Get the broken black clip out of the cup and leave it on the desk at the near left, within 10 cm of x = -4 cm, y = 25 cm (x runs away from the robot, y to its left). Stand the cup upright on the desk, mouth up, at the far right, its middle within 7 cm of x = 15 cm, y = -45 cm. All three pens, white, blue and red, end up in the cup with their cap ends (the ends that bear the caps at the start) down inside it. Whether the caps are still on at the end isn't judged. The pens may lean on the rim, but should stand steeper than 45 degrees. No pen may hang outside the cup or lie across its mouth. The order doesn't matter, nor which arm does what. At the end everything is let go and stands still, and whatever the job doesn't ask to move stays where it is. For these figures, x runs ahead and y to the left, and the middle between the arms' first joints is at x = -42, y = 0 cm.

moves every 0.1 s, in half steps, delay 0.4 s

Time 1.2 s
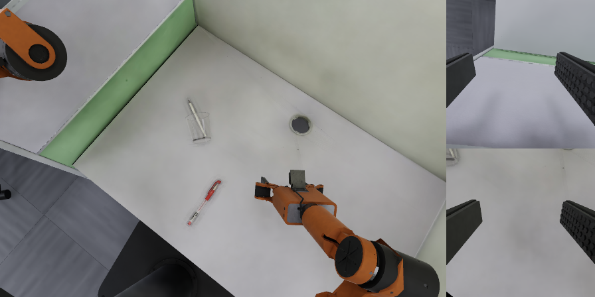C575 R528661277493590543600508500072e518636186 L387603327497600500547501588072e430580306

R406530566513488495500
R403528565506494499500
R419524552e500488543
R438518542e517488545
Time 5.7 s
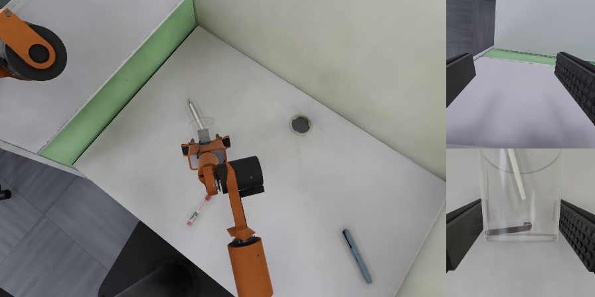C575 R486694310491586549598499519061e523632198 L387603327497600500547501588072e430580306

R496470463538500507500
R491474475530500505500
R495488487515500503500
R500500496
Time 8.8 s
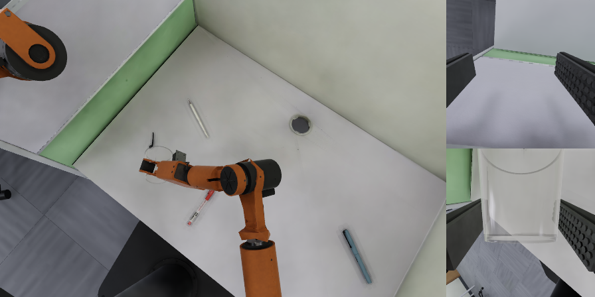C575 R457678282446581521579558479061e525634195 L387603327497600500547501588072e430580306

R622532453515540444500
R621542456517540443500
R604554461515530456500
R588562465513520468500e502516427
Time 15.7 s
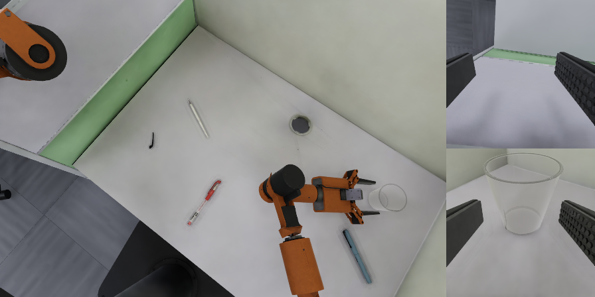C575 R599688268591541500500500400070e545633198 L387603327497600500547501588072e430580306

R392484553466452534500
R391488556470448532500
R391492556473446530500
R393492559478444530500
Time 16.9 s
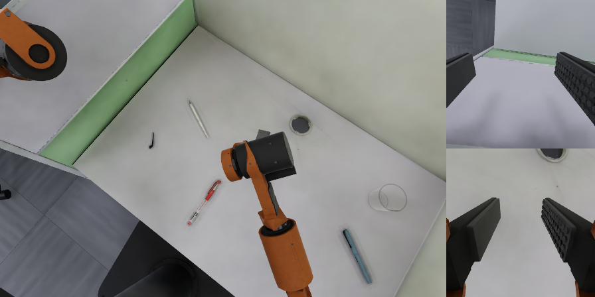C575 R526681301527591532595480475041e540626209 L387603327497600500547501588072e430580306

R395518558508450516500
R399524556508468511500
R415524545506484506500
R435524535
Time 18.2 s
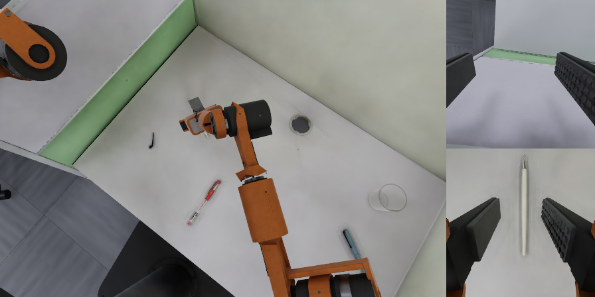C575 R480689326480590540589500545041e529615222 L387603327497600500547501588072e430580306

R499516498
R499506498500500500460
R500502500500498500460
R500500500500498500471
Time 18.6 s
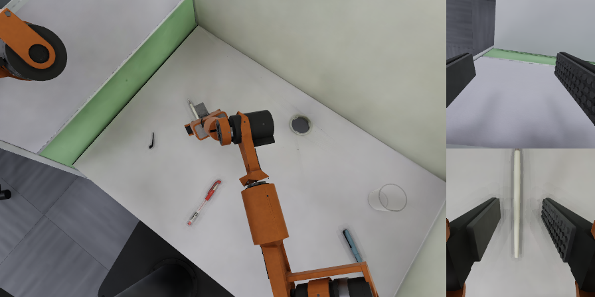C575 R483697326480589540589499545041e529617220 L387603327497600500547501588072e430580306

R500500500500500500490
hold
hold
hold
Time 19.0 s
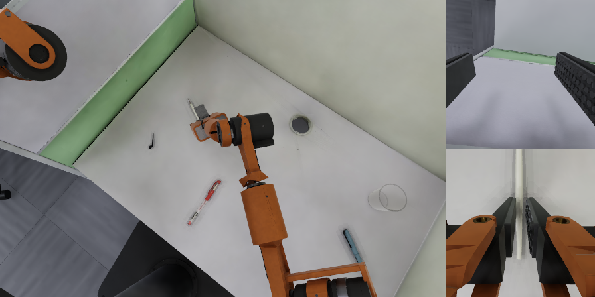C575 R483698325480589540589500546007e529617220 L387603327497600500547501588072e430580306

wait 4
R512474493
R526448489
R555434475498498492496
R574424465497494486496
R589432459491486475496
R599440456488482465496
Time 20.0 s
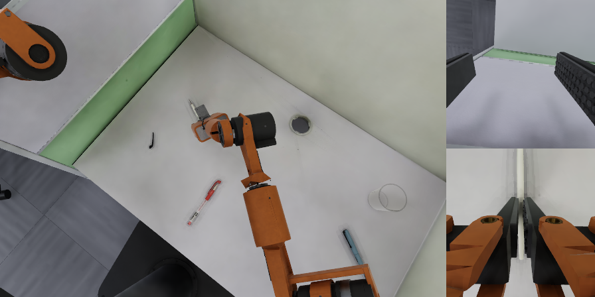C575 R484695324480590540589499546004e531618220 L387603327497600500547501588072e430580306

R601444455487482464496
R603450454486480465496
R604456453484480466496
R606458452482480466496e524482510
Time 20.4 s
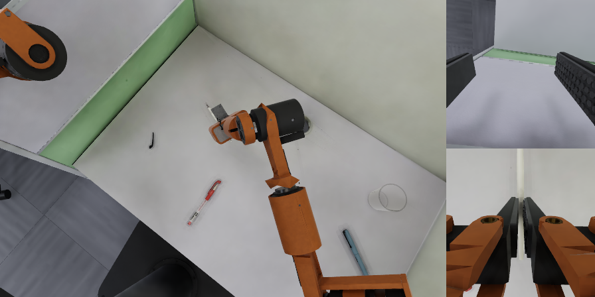C575 R500681315490594534584490553004e543617220 L387603327497600500547501588072e430580306

R606462452480480467496e519488506
R604466449479482468496
R607468450477482469496
R610470451475482470496
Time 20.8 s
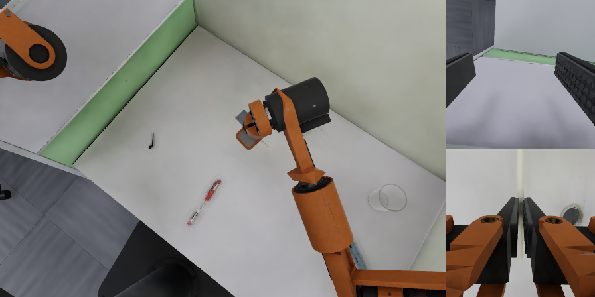C575 R523670305512597523570475567004e553611223 L387603327497600500547501588072e430580306

R609474449473482471496e524496494
R609476449473482471496e519504490
R608480447472484474496
R610482448471484475496
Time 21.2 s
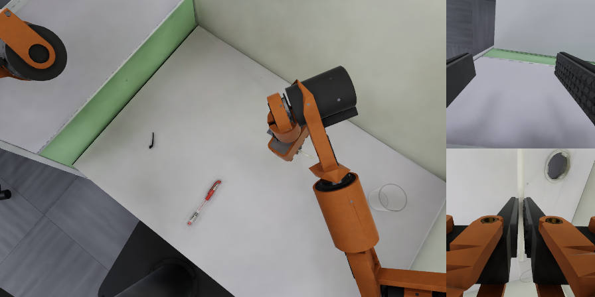C575 R546663294533594509552474582004e559607224 L387603327497600500547501588072e430580306

R609488449469484476496e529504482
R609492449467486477496e522514477
R587500456474490480496
R568502466479492486496
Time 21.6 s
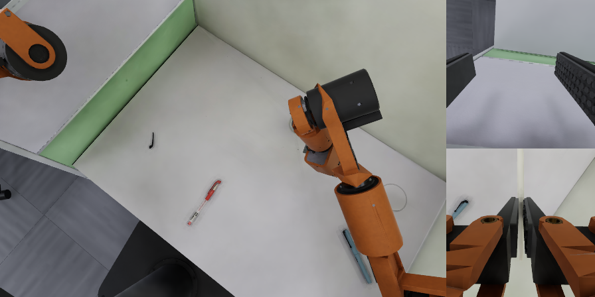C575 R570658282552585496534484593004e567606223 L387603327497600500547501588072e430580306

R535502481489496492496
R509500495e492512493
Re489512497
hold
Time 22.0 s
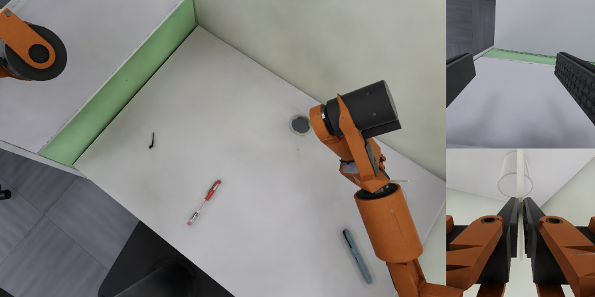C575 R591656273566574485522500598004e572606219 L387603327497600500547501588072e430580306

hold
hold
hold
hold
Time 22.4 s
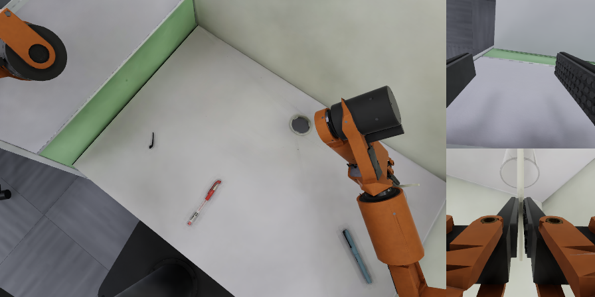C575 R595656271568571483522502598004e573607218 L387603327497600500547501588072e430580306

R520486494499500494496
R540472490497500490496
R560478486496502484496
R576488480496502480496e505522475
R552524486496500488496e483542468
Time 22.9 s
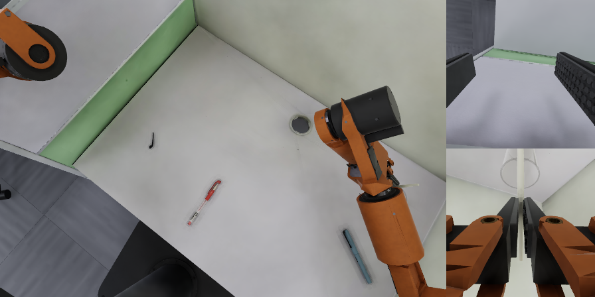C575 R595656271568571483522503598004e574607218 L387603327497600500547501588072e430580306

R524562490
R506572494
R495572498
R493562499e459534488
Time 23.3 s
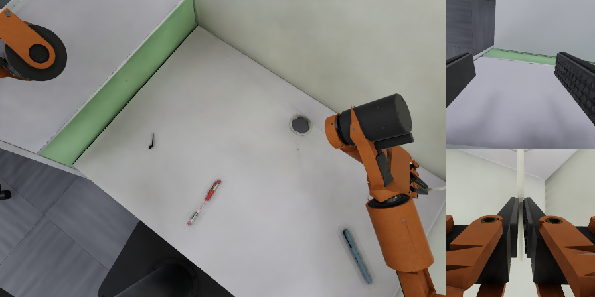C575 R608653268576562481522503597004e576609215 L387603327497600500547501588072e430580306

R494554501e459530488
R496540500
R496526500
R498512501499500498534
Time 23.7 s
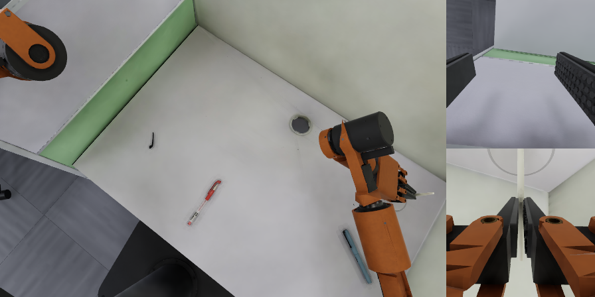C575 R609667268576562480523503597004e571615211 L387603327497600500547501588072e430580306

R500502500499500498534
R500500500500500500527
R500500500500500500508
hold
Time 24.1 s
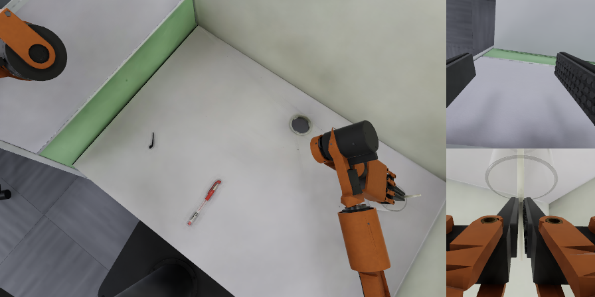C575 R608675267576562480523504597007e566619210 L387603327497600500547501588072e430580306

hold
hold
hold
hold
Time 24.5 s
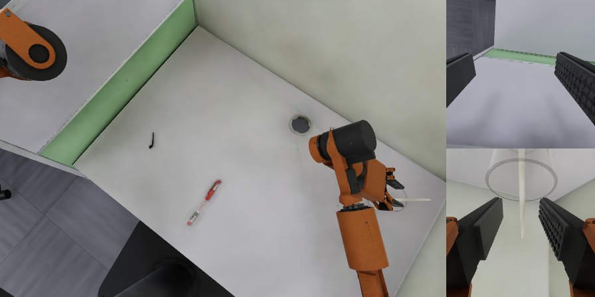C575 R608675268576561480523504597036e565619210 L387603327497600500547501588072e430580306

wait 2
R468496504
R438492506
R428494484518514500500
R426496460536530499500
R452500457551550498500
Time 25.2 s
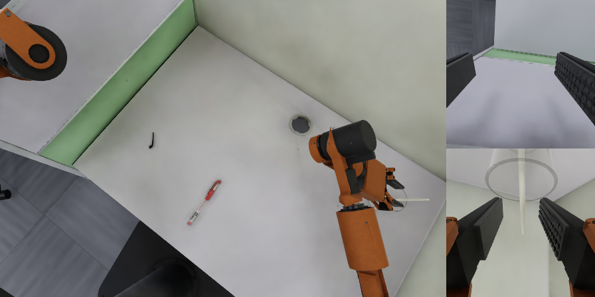C575 R607675268577561480523504597036e565619210 L387603327497600500547501588072e430580306

R479504461564564497500
R489506463564568497500
R493506461562572497500
R497506461559574496500
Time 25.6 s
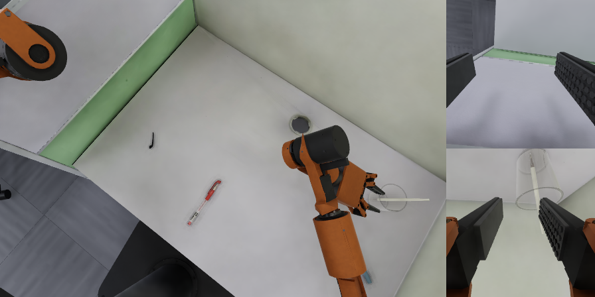C575 R593674263574565480539484591036e559623208 L387603327497600500547501588072e430580306

R497506461556574495500
R500508462554576494500e468522470
R500508462552578495500e464520471
R500508462549580494500
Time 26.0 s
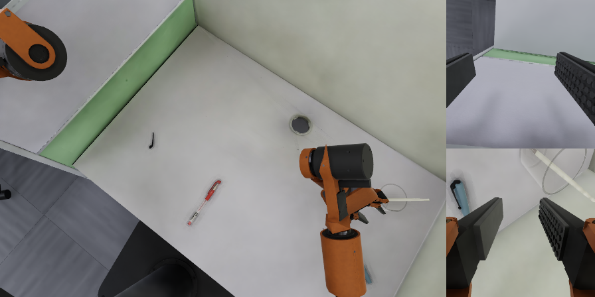C575 R590674255563574477576447539036e555628201 L387603327497600500547501588072e430580306

R503510462546584493500
R503510462544584493500
R503510462541584492500
R504510464536586492500
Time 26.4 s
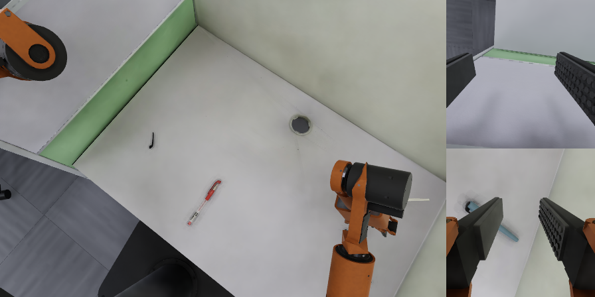C575 R591676247552582475574442466036e550632195 L387603327497600500547501588072e430580306

R504510464535588493500
R504512464532590492500
R505512463528590492500
R504512466525590491500
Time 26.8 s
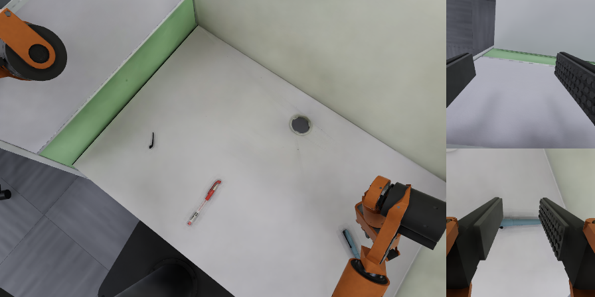C575 R592678239540588473527461412036e543634192 L387603327497600500547501588072e430580306

R503514467522592490500
R504516464519592490500
R504518464516590492500
R502530461509560495500
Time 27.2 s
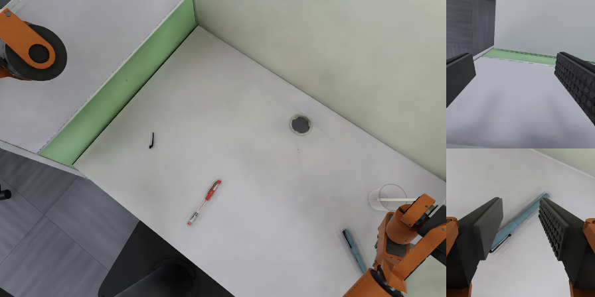C575 R593680231527592472459484410036e538634193 L387603327497600500547501588072e430580306

R502538456505530497500
R499524473502514499500
R499506494
hold
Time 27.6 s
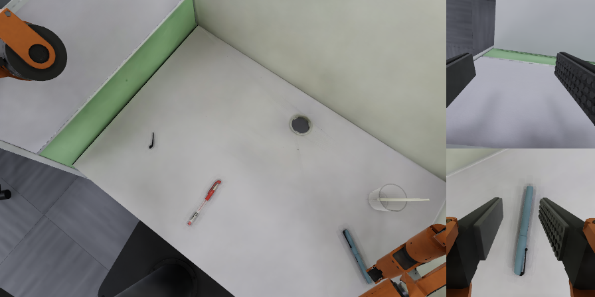C575 R594684223514595471411499455036e534633195 L387603327497600500547501588072e430580306

hold
hold
R493514513
R488528524
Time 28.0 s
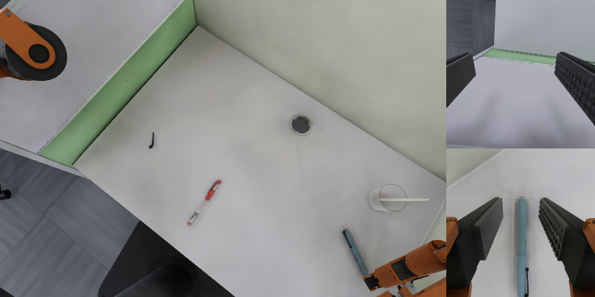C575 R594688218511595471407500464036e532634192 L387603327497600500547501588072e430580306

R487538527500498500500
R490546524
R495534512e506506490
R496518502e510506485
R501508497500498500463
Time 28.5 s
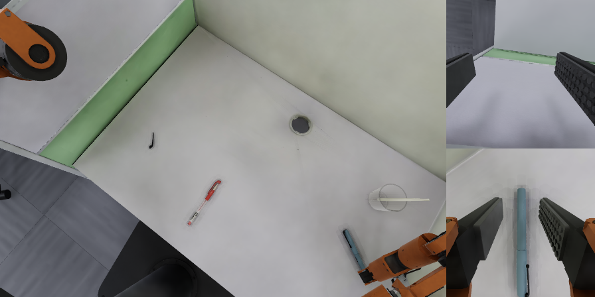C575 R593693221511595471407500464036e531634192 L387603327497600500547501588072e430580306

R500502500500500500463
R500500500500500500476
R501500502500500500490
R500500500500500500490
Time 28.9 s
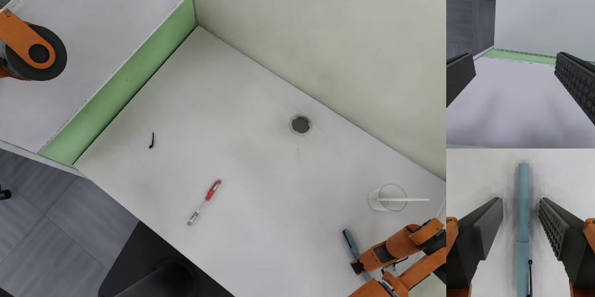C575 R591698224512595472407501464030e532634192 L387603327497600500547501588072e430580306

R500500500500500500490
hold
hold
hold
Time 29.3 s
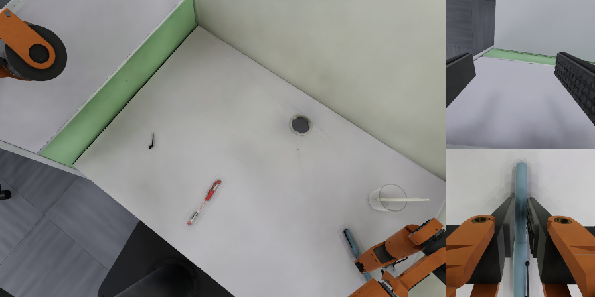C575 R591698224512595472407501463011e532634191 L387603327497600500547501588072e430580306

hold
R500470504500496500490
R498440510502494499490
R495416525504464491490
R493402538507432483490
R490402553505426479490
R487410557499424478490e511514474
R487416568494424472490e522510482
R485422574490426469490
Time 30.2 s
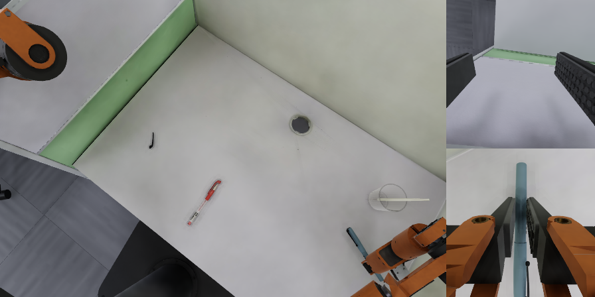C575 R592687227518595475413504451011e531634192 L387603327497600500547501588072e430580306

R483434582487428466490
R483442591483432464490
R483468579483446468490
R485488565488460473490
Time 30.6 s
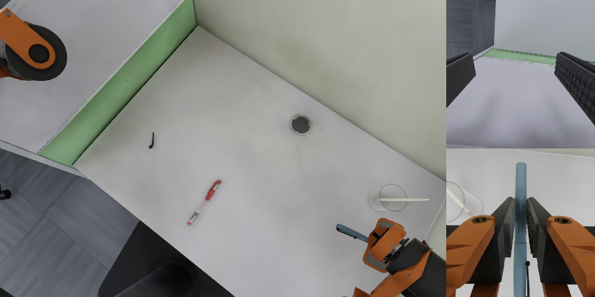C575 R587665241548588495465514408011e532637186 L387603327497600500547501588072e430580306

R493496533492480486490
R499500507
hold
hold
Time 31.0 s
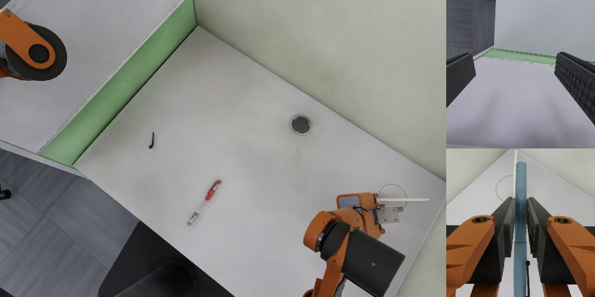C575 R584654260566574513513506401011e535638187 L387603327497600500547501588072e430580306

hold
R519494506504500482490
R538486512507500467490
R554478516509498450490
R565474520512498437490
R562478519511500435490
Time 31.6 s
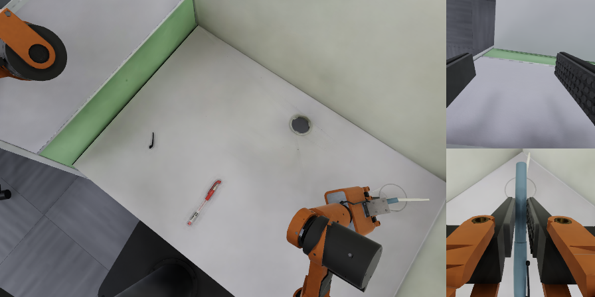C575 R584654262570569516519503402011e536638186 L387603327497600500547501588072e430580306

R560480518511500435490
R560488520511498440490
R560500520508498443490
R555524518504500469490
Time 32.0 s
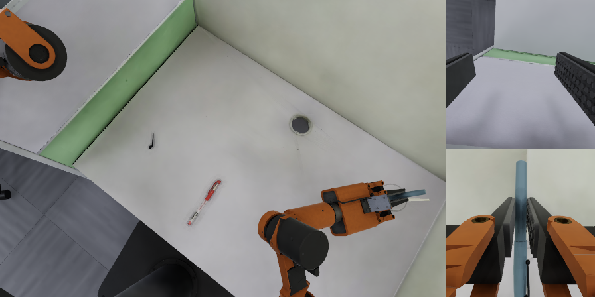C575 R594650266589541520520504402011e541640180 L387603327497600500547501588072e430580306

R552546517499500494490
R526562511
R501572502
R492566502
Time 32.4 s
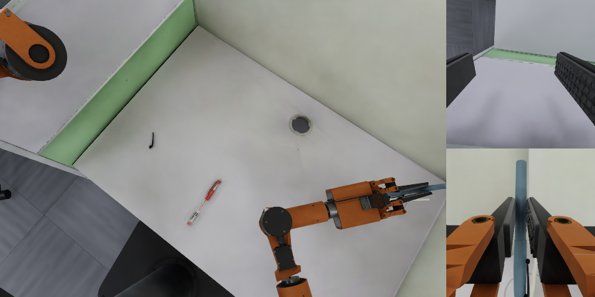C575 R609650269598494521521503402011e547640180 L387603327497600500547501588072e430580306

R492558502
R495542503
R496526502
R498512501500500500528
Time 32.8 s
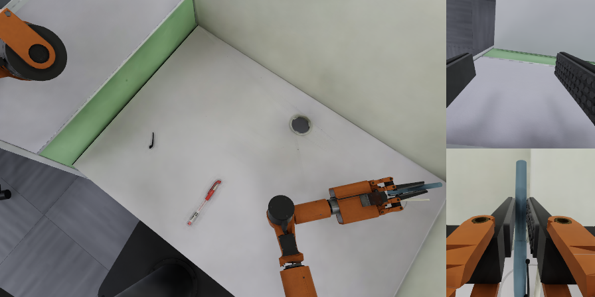C575 R614661272598492521521504402011e547638185 L387603327497600500547501588072e430580306

R498502501500500500528
R498500501500500500523
R500500500500500500506
hold
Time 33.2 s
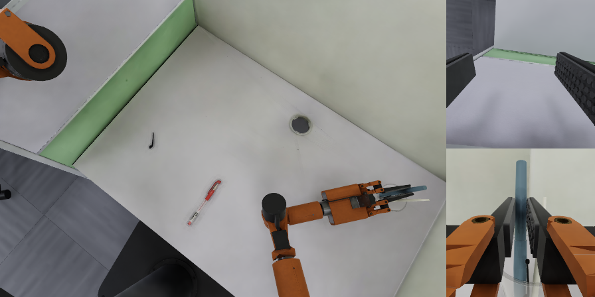C575 R613672271598493521521503402012e542637189 L387603327497600500547501588072e430580306

hold
hold
hold
hold
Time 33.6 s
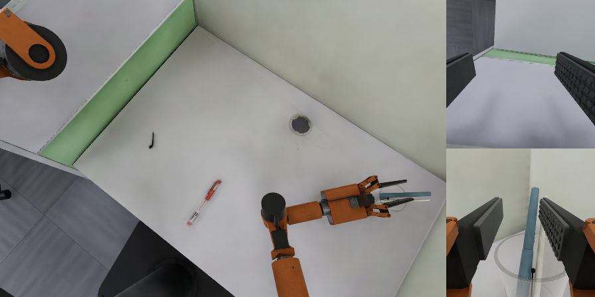C575 R612672271598493521521503402036e541637190 L387603327497600500547501588072e430580306

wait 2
R468498495
R435494489
R403496488495498507500
R381498484490496515500
R373502484481492528500
R372506485472488542500
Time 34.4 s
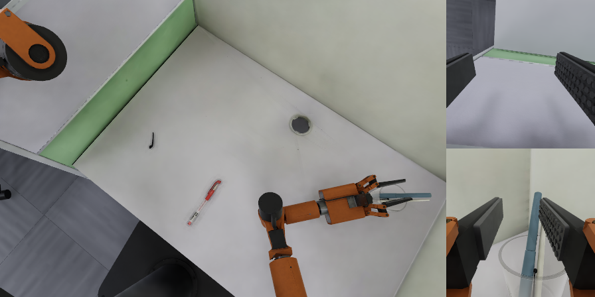C575 R609671271598492521521503402036e540637189 L387603327497600500547501588072e430580306

R372510485473486546500
R373512486472484545500
R372512489472482545500
R369512488473480546500
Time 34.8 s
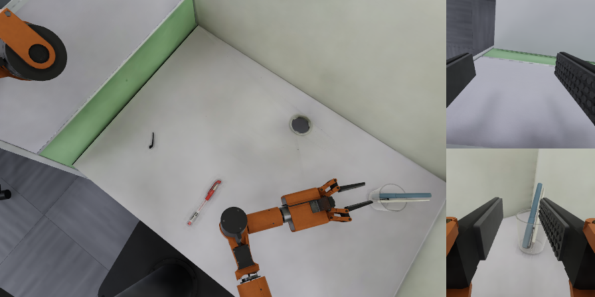C575 R582670269596511526526494404036e530641180 L387603327497600500547501588072e430580306

R369514488474478545500
R368516491476478544500e467492511
R369518493476476544500e478490518
R370518495478472544500
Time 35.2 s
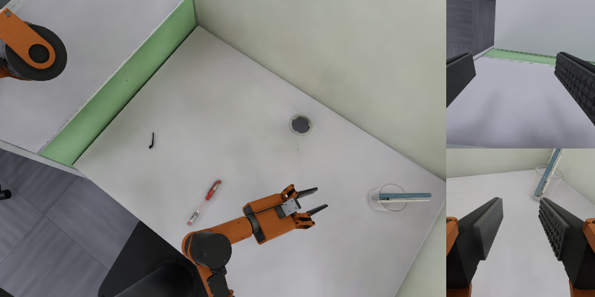C575 R558672266585544530540484410036e520642172 L387603327497600500547501588072e430580306

R370520495480472543500
R369524493481472544500
R373528491486476537500e492494515
R375532492488480529500e498496513
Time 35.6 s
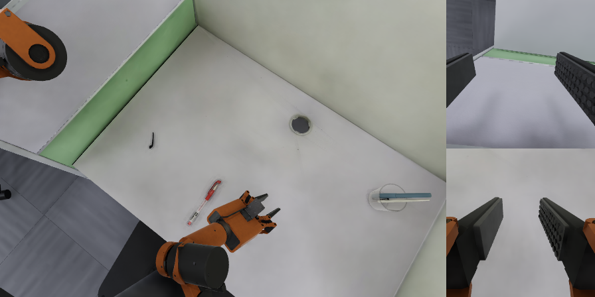C575 R526677263554578531564485425036e511640173 L387603327497600500547501588072e430580306

R402534491492488515500
R426530497
R461516498
R490504498e510502506
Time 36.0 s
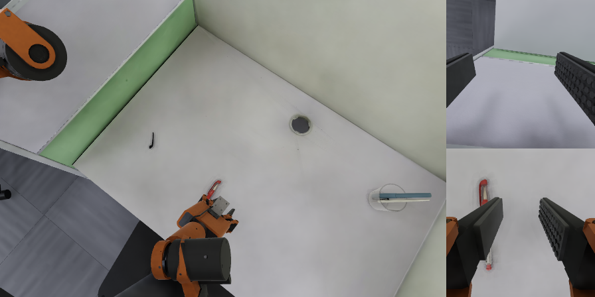C575 R497683261523594527580498440036e505638175 L387603327497600500547501588072e430580306

Re514504506
hold
hold
hold
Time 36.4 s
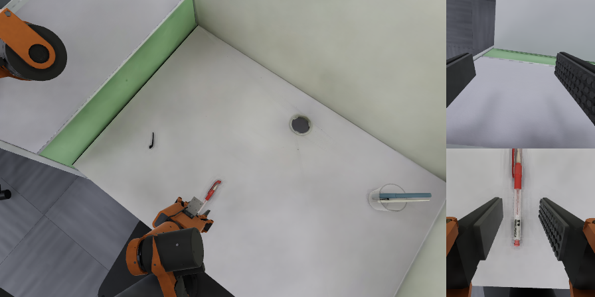C575 R484687261518595526582500443036e501636175 L387603327497600500547501588072e430580306

R495518498
R488536495
R491544496
R491548496e525508500
R496534497e531508506
